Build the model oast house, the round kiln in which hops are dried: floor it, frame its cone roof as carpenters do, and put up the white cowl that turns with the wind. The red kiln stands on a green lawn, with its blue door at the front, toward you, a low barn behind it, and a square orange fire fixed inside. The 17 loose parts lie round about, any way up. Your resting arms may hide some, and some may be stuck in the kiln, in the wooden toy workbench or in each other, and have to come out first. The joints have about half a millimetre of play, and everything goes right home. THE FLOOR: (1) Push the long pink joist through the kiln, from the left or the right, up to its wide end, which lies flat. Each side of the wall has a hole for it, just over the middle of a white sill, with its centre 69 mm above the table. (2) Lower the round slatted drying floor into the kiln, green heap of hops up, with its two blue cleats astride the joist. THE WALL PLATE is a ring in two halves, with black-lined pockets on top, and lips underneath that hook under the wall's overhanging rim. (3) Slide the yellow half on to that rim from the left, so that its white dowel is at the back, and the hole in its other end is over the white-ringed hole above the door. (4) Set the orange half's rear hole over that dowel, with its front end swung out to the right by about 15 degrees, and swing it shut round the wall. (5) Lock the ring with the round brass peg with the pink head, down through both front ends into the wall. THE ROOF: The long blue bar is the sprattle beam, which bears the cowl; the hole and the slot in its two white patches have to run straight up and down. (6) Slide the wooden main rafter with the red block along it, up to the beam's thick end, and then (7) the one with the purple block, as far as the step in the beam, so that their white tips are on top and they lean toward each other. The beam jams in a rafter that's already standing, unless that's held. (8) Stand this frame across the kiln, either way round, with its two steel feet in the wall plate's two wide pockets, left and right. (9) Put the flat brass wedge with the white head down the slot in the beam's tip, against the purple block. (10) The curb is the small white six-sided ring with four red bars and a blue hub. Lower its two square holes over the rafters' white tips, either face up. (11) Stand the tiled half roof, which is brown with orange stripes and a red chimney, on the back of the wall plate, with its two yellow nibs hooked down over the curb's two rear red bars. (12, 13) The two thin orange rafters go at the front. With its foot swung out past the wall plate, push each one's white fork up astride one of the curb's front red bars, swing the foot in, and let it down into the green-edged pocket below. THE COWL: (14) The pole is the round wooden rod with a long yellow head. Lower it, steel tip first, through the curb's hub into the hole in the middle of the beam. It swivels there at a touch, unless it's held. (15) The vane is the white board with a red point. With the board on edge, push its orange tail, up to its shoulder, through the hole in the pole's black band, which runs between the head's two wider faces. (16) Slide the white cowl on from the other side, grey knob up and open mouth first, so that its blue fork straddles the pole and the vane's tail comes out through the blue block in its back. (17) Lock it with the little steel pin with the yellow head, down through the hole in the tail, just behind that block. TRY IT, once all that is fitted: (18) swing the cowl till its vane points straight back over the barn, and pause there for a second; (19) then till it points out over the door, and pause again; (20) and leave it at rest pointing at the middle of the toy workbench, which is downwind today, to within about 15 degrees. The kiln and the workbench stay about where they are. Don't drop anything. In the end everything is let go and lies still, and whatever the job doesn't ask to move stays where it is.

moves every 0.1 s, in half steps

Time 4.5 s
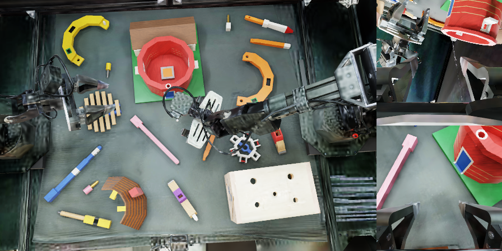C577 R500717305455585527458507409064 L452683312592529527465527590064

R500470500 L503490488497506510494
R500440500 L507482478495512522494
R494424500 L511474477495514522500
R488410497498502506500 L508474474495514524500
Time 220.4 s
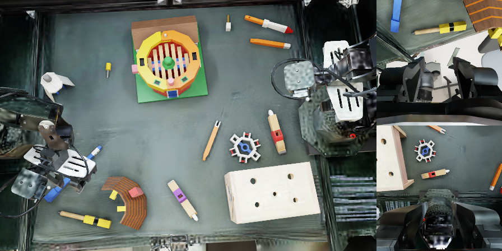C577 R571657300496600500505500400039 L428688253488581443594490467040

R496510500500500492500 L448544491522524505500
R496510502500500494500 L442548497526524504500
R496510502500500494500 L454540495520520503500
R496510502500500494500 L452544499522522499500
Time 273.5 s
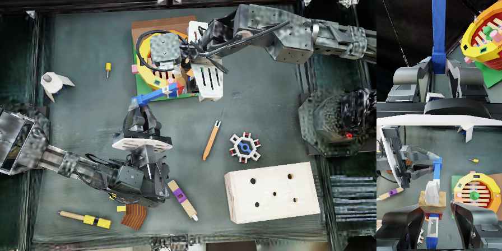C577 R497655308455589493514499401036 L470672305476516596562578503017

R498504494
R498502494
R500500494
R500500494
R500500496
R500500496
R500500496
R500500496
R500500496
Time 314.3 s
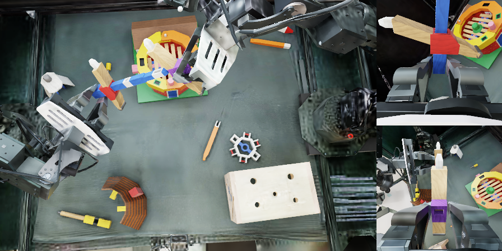C577 R495623301437577491469465412022 L453653305516548586557567452018

R498490502
R500492498
R500490498
R500492498
R502490498
R502492498
R500492498
R500492498
R500492498
R500492498
R500492498
R500492498
R500492498
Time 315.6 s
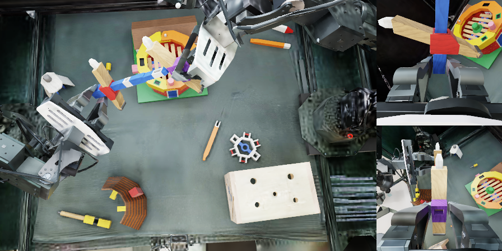C577 R494622302437577491469464412022 L453653305516548586557567452018

R502492498
R502494498
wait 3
R496502500
R490504499498500502490
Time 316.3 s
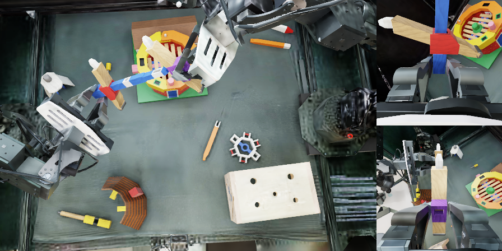C577 R494622301437577491469464412022 L453653305516548586557567452018

R492504500
R494502502
R496506502
R498504502
R498504504
R498504504
R496508502
R492508504
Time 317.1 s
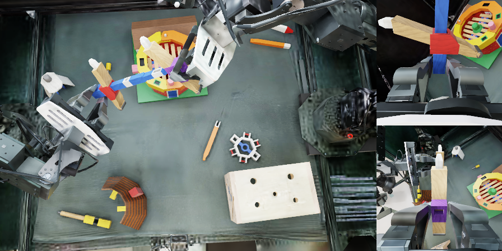C577 R493622301436576490470463412022 L453653305516548586557567452018

R490510501
R490512501
R490510503
R492512504
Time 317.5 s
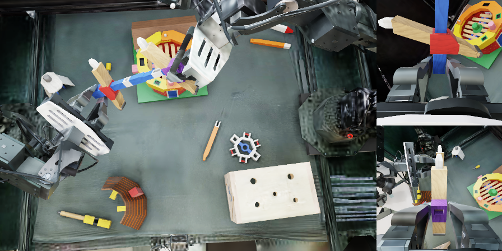C577 R492623301436576490470463412022 L453653305516548586557567452018

R492512502
R490512501
R492512502
R494510500
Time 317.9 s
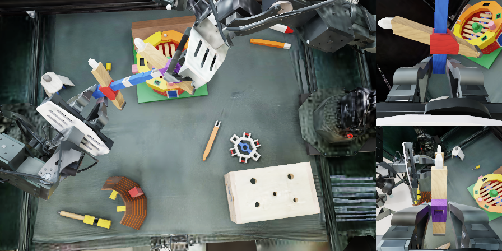C577 R491623301436576490469463412022 L453653305516548586557567452018

R498506500
R498508500
R498508500
R498508500
R498508500
R498508500
R500506500
R500506500
R500506500
R500506500
R500506500
R496510500
R492514500
R492512500
R492514500
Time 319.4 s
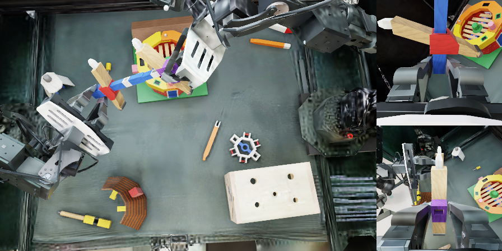C577 R490624302435576490470463412022 L453653305516548586556567452017

R490516499
R488518499
R488520499
R486520499
